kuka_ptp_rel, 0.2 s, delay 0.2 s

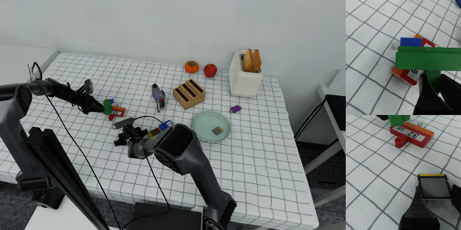R joints 63 119 -58 55 -29 -32, 294 98 23, 66 45 -59, 57 -82 1, 45. L joints 18 113 -66 -54 61 109, 382 259 59, 22 -65 -73, -88 -46 15, 20. Camera -158 -172 766, 61 9 -78, 16 -99 1

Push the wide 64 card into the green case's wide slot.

R: PTP_REL {A1 -1.52, A2 -1.10, A3 -1.25, A4 2.28, A5 4.48, A6 -5.69}
R: GRIP(0.0)
L: GRIP(0.0)
